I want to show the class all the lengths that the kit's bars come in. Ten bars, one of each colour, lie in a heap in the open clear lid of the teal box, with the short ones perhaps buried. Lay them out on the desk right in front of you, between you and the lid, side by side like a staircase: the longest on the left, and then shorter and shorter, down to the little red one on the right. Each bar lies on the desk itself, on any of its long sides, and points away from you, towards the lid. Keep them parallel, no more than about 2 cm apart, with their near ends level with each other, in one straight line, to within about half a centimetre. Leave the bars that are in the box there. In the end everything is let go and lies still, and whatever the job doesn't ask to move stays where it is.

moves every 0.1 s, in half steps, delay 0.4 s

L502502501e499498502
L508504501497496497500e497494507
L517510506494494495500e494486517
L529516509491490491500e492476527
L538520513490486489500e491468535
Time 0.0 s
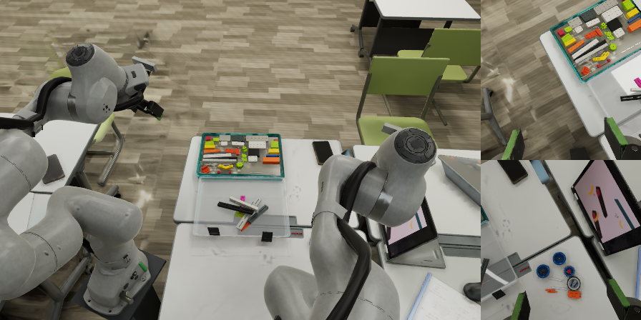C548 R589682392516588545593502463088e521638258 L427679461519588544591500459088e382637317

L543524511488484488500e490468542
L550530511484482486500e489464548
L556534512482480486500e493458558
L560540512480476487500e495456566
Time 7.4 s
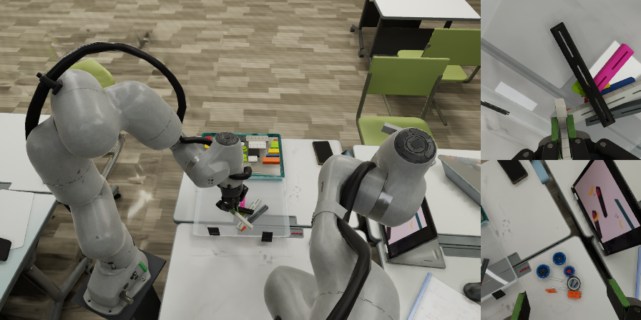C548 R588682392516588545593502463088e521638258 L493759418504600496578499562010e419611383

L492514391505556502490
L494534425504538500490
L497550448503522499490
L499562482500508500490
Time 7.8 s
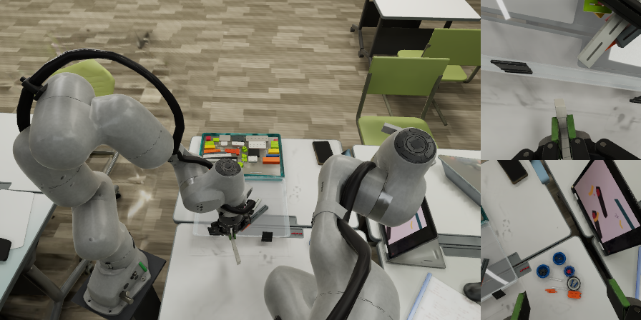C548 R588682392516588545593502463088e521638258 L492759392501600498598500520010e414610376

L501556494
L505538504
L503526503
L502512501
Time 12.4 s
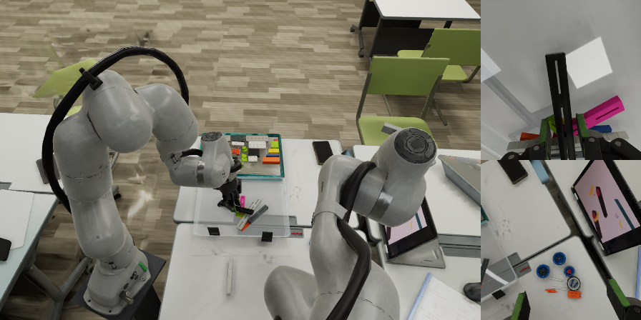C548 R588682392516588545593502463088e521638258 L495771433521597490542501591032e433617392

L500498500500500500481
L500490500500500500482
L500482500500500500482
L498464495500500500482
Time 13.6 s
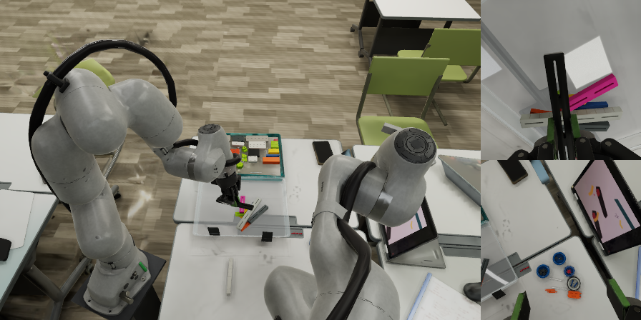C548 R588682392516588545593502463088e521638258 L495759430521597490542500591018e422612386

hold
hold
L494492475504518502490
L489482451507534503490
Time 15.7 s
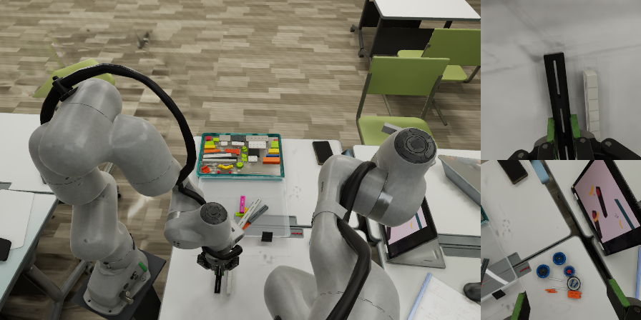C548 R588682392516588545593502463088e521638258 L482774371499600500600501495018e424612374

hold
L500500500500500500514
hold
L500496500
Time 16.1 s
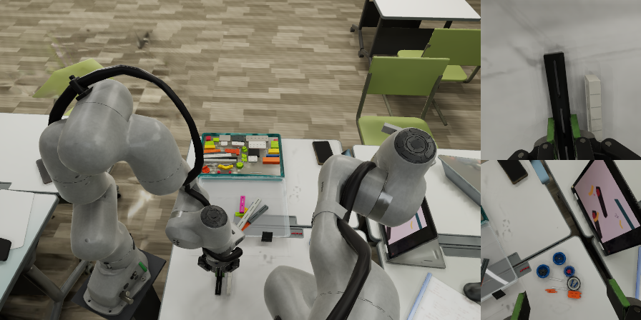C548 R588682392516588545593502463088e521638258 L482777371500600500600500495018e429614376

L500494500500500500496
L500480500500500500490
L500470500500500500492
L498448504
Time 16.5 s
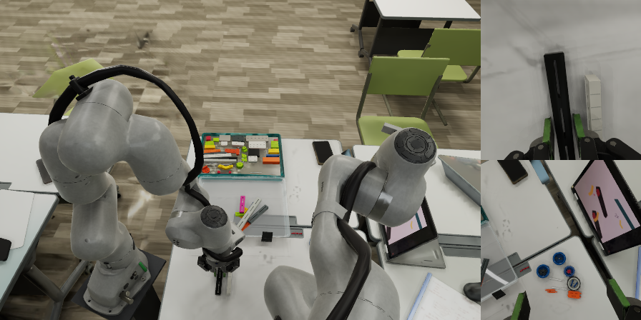C548 R588682392516588545593502463088e521638258 L482777371500600500600500495029e429613376

L498434504
L507424538498500499500
L516424573496500500500
L525454614493502501509
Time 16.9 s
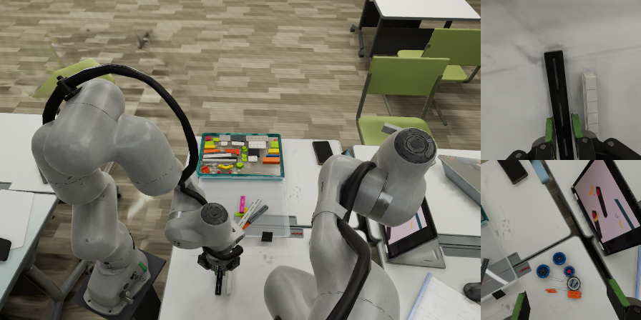C548 R588682392516588545593502463088e521638258 L483773371500600500600500495022e423612374

L532480624493502501509
L533502627493502501507
L533504627493502501500
L535498627493502501500
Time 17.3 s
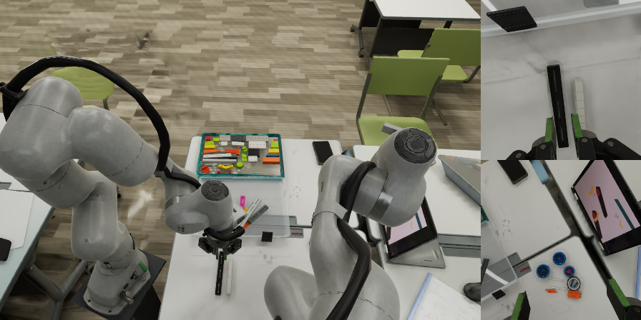C548 R588682392516588545593502463088e521638258 L485759381500600498600500495022e406610371

L535498627495502502500
L534500625493502501500
L534500625493500501500
L531498612493500501500
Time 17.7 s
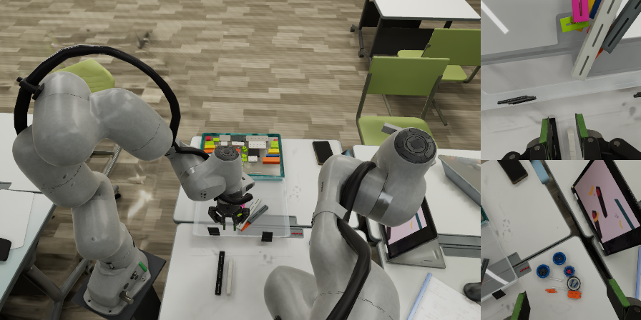C548 R588682392516588545593502463088e521638258 L491758407500600493600500495031e415610379

L528498603494502499500
L524500574
L518500558496500500500
L508498526
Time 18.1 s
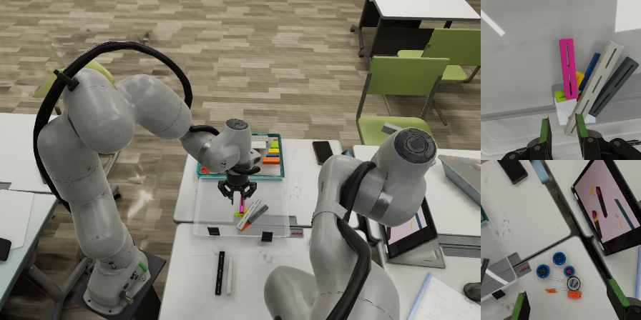C548 R588682392516588545593502463088e521638258 L497758433499599488600500495031e426614389

L505496509
hold
hold
hold
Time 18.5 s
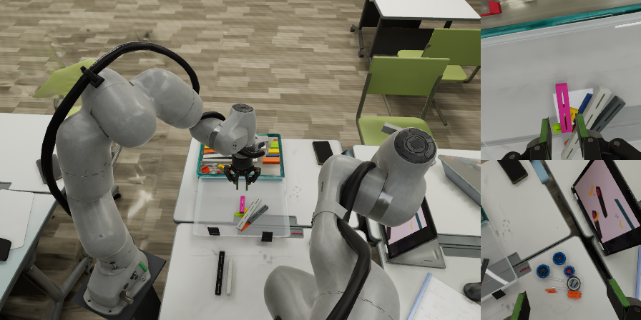C548 R588682392516588545593502463088e521638258 L501758447499599485600500494031e433618396

hold
hold
hold
hold
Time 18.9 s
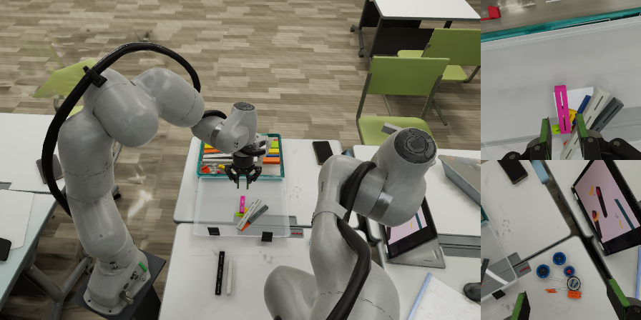C548 R588682392516588545593502463088e521638258 L502758448499599485600500494031e433618396

L501522492
L500544485
L501564483
L502564486
L504550491
L503542493
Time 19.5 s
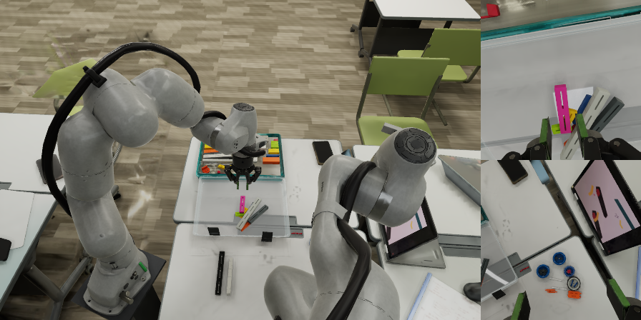C548 R588682392516588545593502463088e521638258 L501760447499599485600500494031e434619397

L501530498
L501522498
L502510501
L502504501
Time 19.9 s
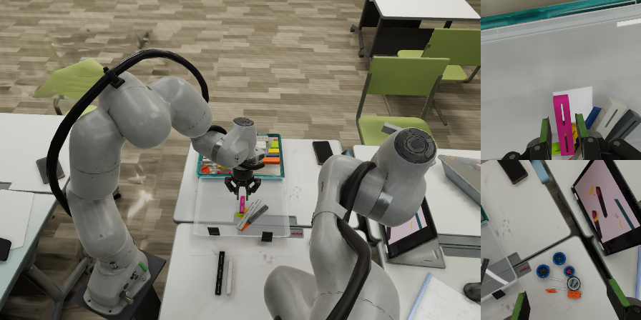C548 R588682392516588545593502463088e521638258 L501771444499599485600500494031e440622399

L502502501500502500469
L502502501500502500469
L502502501500500500472
L501502503500500500482
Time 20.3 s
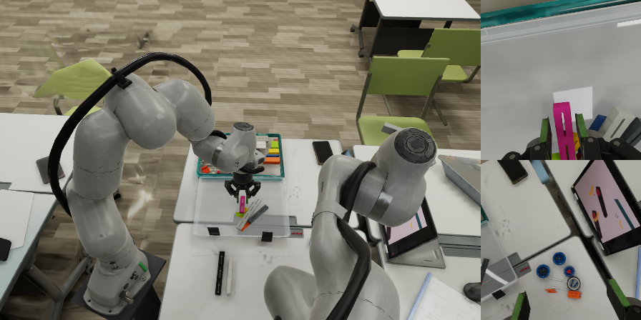C548 R588682392516588545593502463088e521638258 L501775443499599485600500494031e442624401

L502490501500500500483
L500478500500500500483
L500450496
L496430494
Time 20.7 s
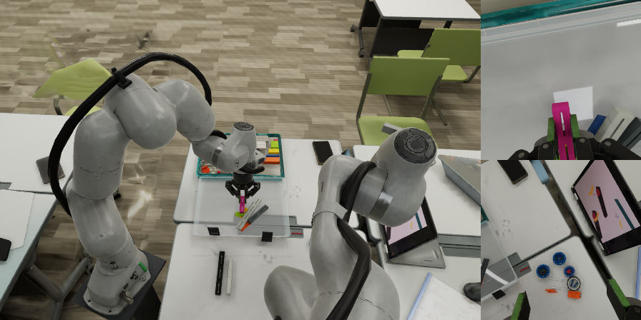C548 R588682392516588545593502463088e521638258 L501775444499599485600500494018e442624401

L495428482
L495440472
L496472479
L496490494
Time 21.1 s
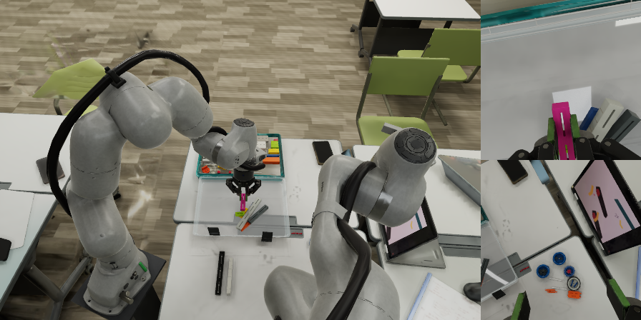C548 R588682392516588545593502463088e521638258 L502769443500599485600499494018e439622399

L496502505
hold
hold
hold
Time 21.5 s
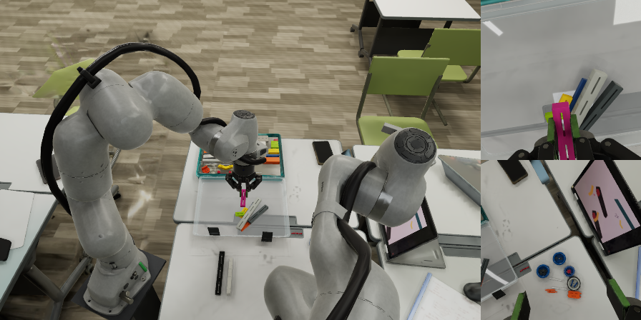C548 R588682392516588545593502463088e521638258 L502759439500599485600500494018e432617394

hold
L501500474
L502500446502500501490
L507498407506500501490
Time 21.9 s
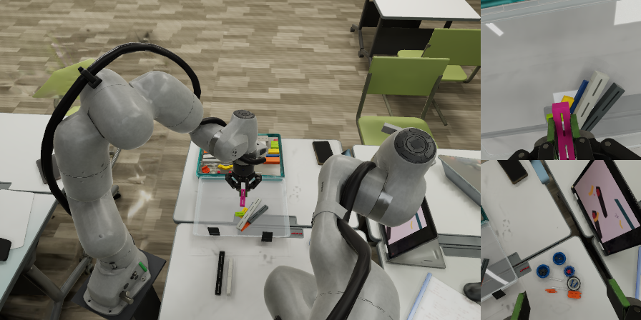C548 R588682392516588545593502463088e521638258 L502759440499599485600500494018e432617393

L508498390510500498490
L507498376510498498490
L507500376507498499490
L507498376509498500490
L510500375509498500490
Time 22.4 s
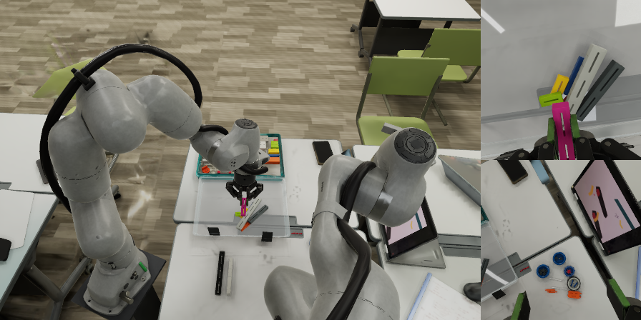C548 R588682392516588545593502463088e521638258 L503759427498599487600501493018e430615389

L508504374510500498490
L509508377507500499490
L509516388507498499490
L509524397507498499490
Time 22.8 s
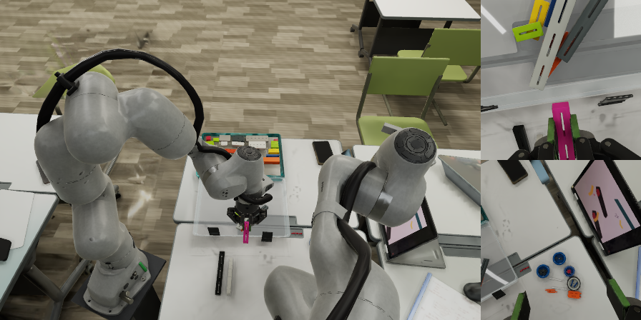C548 R588682392516588545593502463088e521638258 L505759401499600493600501494018e425613381

L509546427505498498490
L506560452
L505562485
L506554496
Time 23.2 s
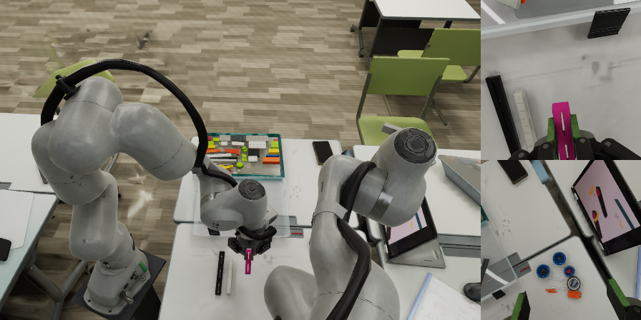C548 R588682392516588545593502463088e521638258 L506761375499600498600500494018e426613376

L505536502
L504528502
L503512499
hold
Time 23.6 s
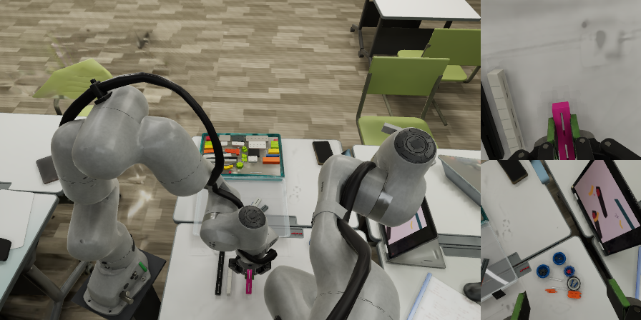C548 R588682392516588545593502463088e521638258 L507773367500600499600500495018e437617375

hold
hold
L502500501500500500514
hold
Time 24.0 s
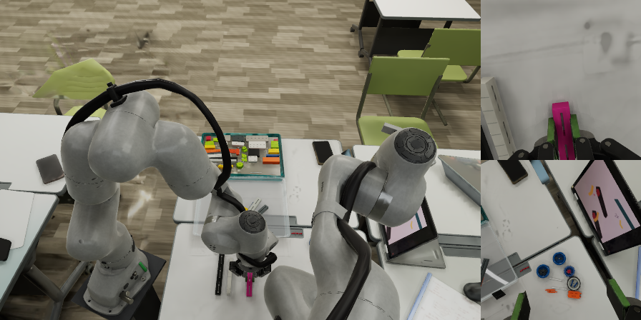C548 R588682392516588545593502463088e521638258 L507777367500600500600500495018e442619376

L500498500
L500494500502500501496
L500482500502500501490
L500468500500500500492
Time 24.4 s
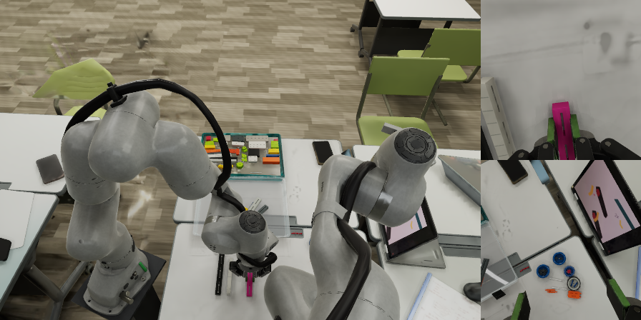C548 R588682392516588545593502463088e521638258 L507777367500600500600500495021e442619376

L497446501
L493432501
L491416531499512502500
L488410560497526501500
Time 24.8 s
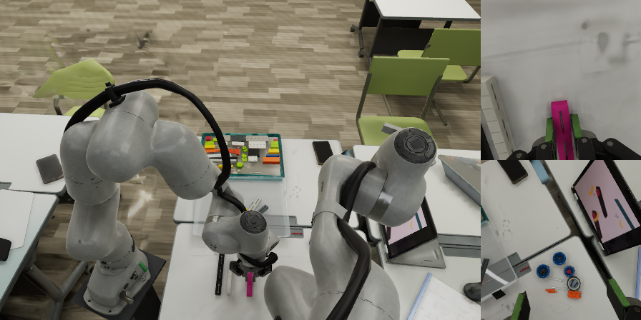C548 R588682392516588545593502463088e521638258 L508775367500600500600500495021e440618375

L484440605497530503513
L479472620497532503513
L480498627495532502510
L485498627496532500500
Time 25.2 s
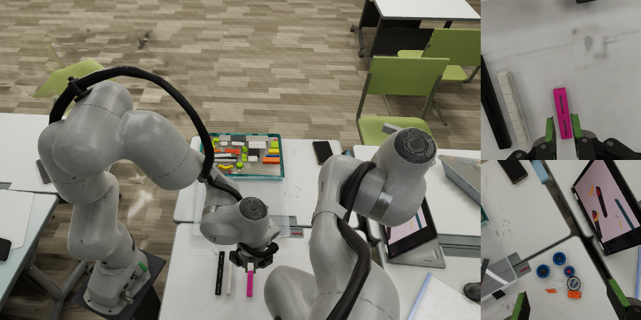C548 R588682392516588545593502463088e521638258 L508761371500600500599500488021e428613375

L485498616496528500500
L488500604497526501500
L492500577497520501500
L494498557497516501500
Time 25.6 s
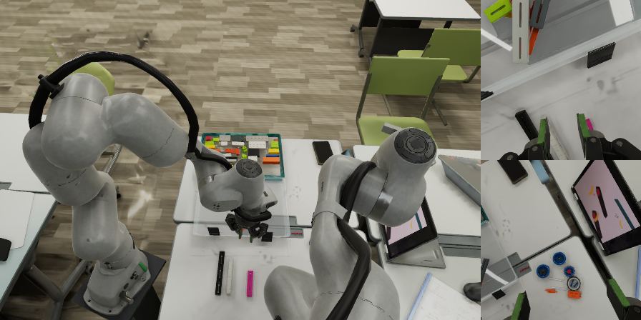C548 R588682392516588545593502463088e521638258 L504755396499600498594501466034e420611378

L498498523497508501500
L499500506
L500500496
L500500496
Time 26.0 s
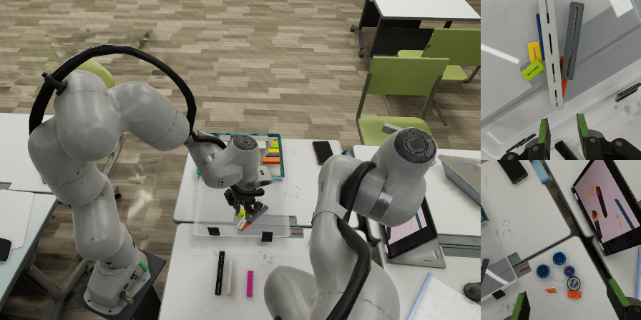C548 R588682392516588545593502463088e521638258 L501755416498600497587500450034e422612382

hold
hold
hold
hold
hold
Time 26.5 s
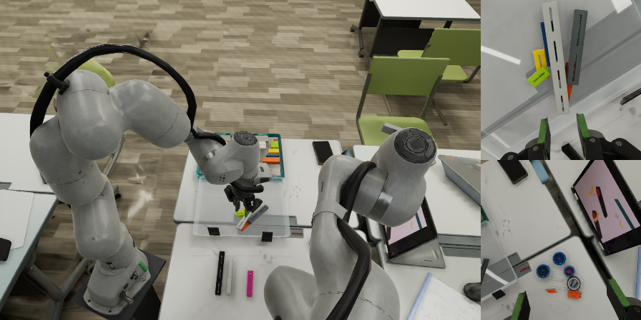C548 R588682392516588545593502463088e521638258 L501755418497600496586500449034e422612383

L500520500
L500544500
L502564501
L504564502
L502548501
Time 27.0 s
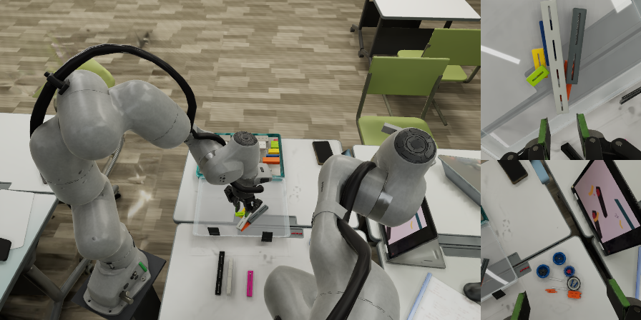C548 R588682392516588545593502463088e521638258 L501755417497600496586500449034e423612384

L502538501
L503528499
L503524499
L504512502
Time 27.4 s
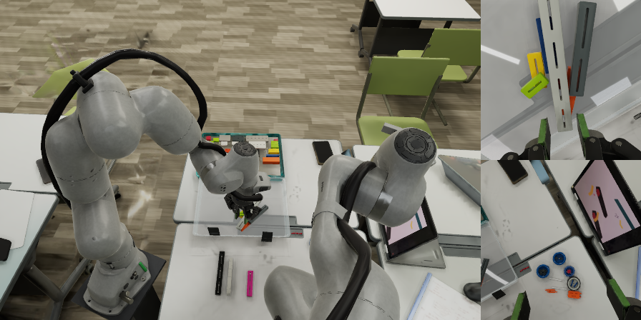C548 R588682392516588545593502463088e521638258 L501767417497600496586500449034e431615387

L504504502
L504500502500500500466
L500500500500500500466
L500500500500500500470
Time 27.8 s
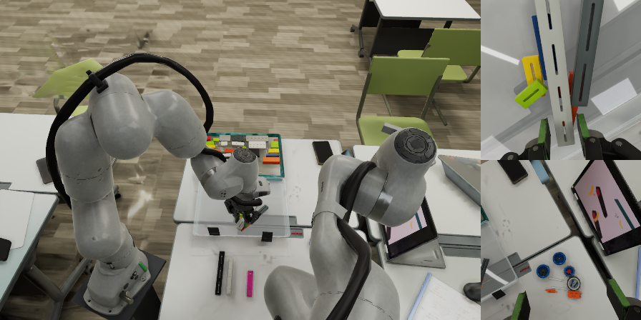C548 R588682392516588545593502463088e521638258 L501772417497600496586500449034e436617389

L500500500500500500480
L500490500500500500480
L500482500500500500480
L499460497
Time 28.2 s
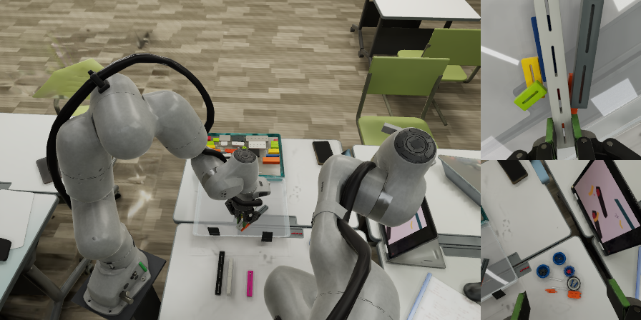C548 R588682392516588545593502463088e521638258 L501772417498600496586500449020e436617389

L494446495
L487442485
L483448479
L490474484
L496492494
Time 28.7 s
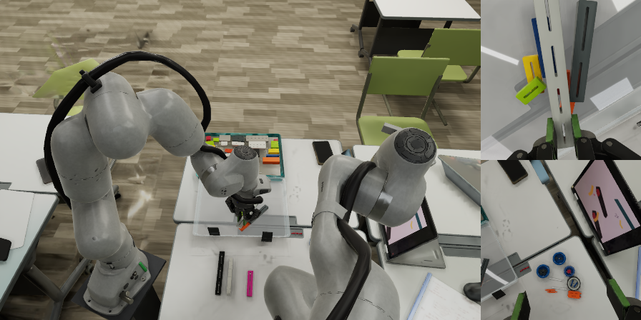C548 R588682392516588545593502463088e521638258 L501767417498600496586500449020e432616387

L499504502
L501504503
hold
hold
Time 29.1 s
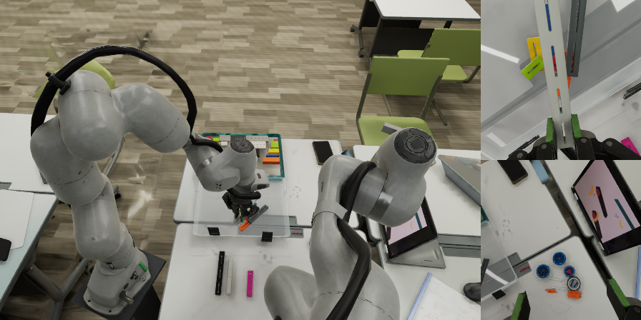C548 R588682392516588545593502463088e521638258 L499759414498600495586500449020e423612383

hold
hold
hold
hold
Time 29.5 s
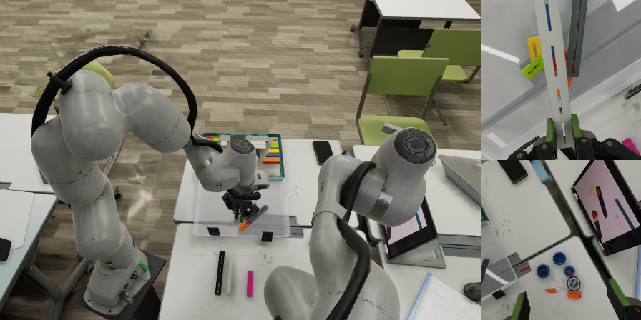C548 R588682392516588545593502463088e521638258 L499759414498600496586500449020e423612383

hold
L489500475502494501490
L476500452502488501490
L457498415504480500490
L447494399504474500490
L442496386504472500490
L442498384504472502490
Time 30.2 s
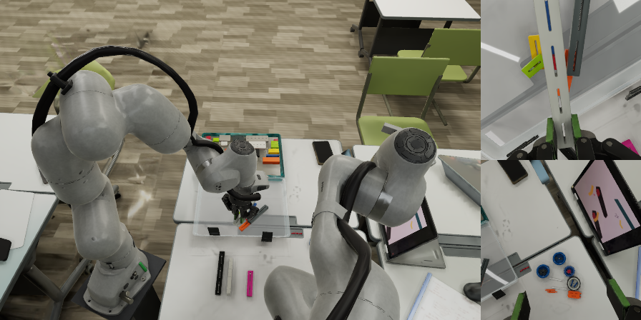C548 R588682392516588545593502463088e521638258 L498760411497600496587501451020e422612382

L441498382504472502490
L441498382504470502490
L445506392504472500490
L448518402504474500490
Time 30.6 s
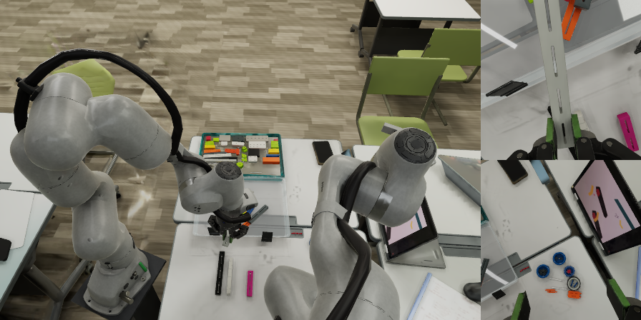C548 R588682392516588545593502463088e521638258 L488759391497600499595503469020e411610375

L466546434502484501490
L482566461500492500490
L498572490
L501562498
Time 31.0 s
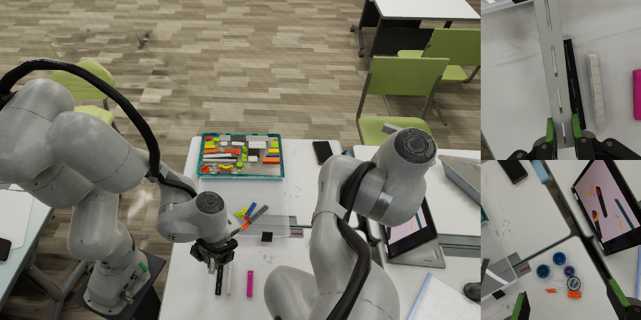C548 R588682392516588545593502463088e521638258 L476760368496600501599504489020e402610368

L504536502
L501526503
L501512503
L499504502
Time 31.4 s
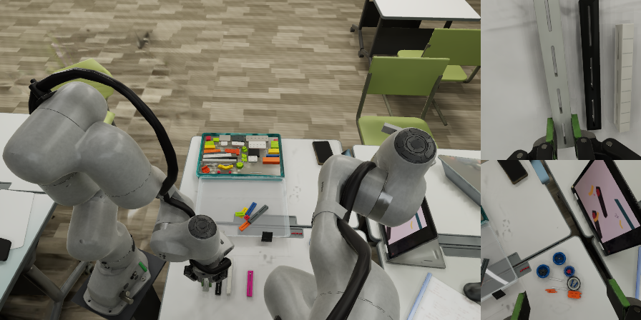C548 R588682392516588545593502463088e521638258 L472772360495600501600505495020e415611368

L500500500
L500500500
hold
hold
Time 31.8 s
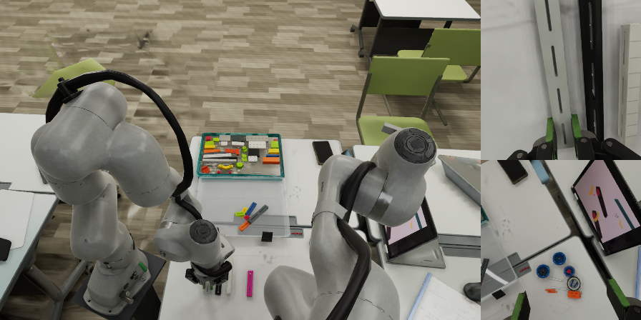C548 R588682392516588545593502463088e521638258 L473777360496600501600504495020e425612371

hold
L498500499500500500514
hold
L500496500
L499494502500500500496
